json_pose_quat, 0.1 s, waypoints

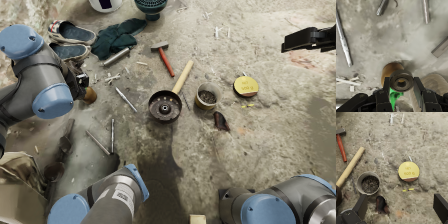R 375 -309 417, 49 3 -87, 3 -100 -2, 87. L 394 335 159, 13 9 -99, -58 81 -1, 35. Camera 77 2 745, 39 0 -92, 0 -100 0
{"right": {"position": [0.375, -0.309, 0.417], "rotation": [0.012, -0.967, -0.013, -0.254], "gripper": 0.087}, "left": {"position": [0.394, 0.335, 0.159], "rotation": [0.078, -0.306, 0.949, 0.022], "gripper": 0.035}}

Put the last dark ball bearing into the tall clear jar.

{"left": {"position": [0.418, 0.411, 0.262], "rotation": [0.031, -0.357, 0.934, 0.009], "gripper": 0.000}}
